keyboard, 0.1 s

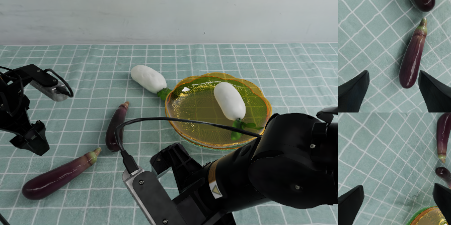R 9 392 189, -41 88 23, -56 -44 70, 101. L -264 411 337, 13 99 8, 77 -5 -64, 73. Camera 521, -1 71 70, 100 1 0

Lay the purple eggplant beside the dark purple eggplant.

R> d6 r2 s3 L> d3 f2 s5 e1
